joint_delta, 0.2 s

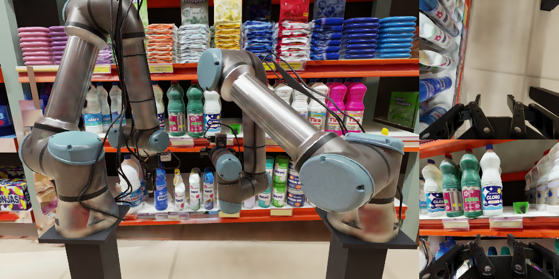R joints 131 -31 125 -267 -121 -174, 437 26 567, 98 17 -10, 17 -98 -5, 62. L joints 61 -65 145 -170 -91 233, 369 288 397, -1 -2 -100, -99 -13 1, 61. Camera -553 -1 866, 97 5 -25, 4 -100 -2

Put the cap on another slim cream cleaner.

R397448541497601474499 L500500500500500500501
